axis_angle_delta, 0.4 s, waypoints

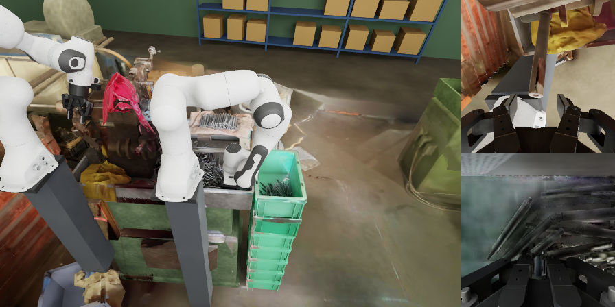R 206 -493 24, 11 7 -99, 0 100 7, 9. L 166 173 480, -31 27 -91, -20 -96 -21, 50. Camera -751 -565 1117, 75 5 -65, 7 -100 1

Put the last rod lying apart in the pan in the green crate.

right position: -1.6 -0.2 5.5; rotation: -0.76 -0.57 0.32 0.1; gripper: 0.0
left position: 0.0 0.0 0.0; rotation: 0.13 -0.97 0.22 0.1
